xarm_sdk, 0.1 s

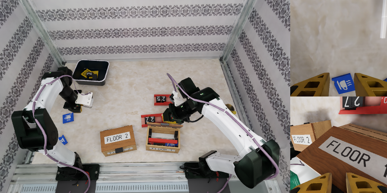R 177 -120 185, 0 58 -81, 4 -81 -58, 13. L 292 309 126, 3 -12 -99, -99 9 -4, 25. Camera -167 -41 893, 56 2 -83, -1 -100 -3
right.set_servo_cartesian([177.0, -119.9, 185.1, -144.6, -1.2, 1.7])
right.set_gripper_position(123)
left.set_servo_cartesian([292.3, 309.5, 126.4, -177.4, -6.8, -95.5])
left.set_gripper_position(230)

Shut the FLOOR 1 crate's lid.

right.set_servo_cartesian([140.4, -115.7, 165.9, -145.0, 0.8, -0.4])
right.set_gripper_position(110)
left.set_servo_cartesian([280.0, 307.9, 134.5, -179.7, -9.1, -96.7])
left.set_gripper_position(219)
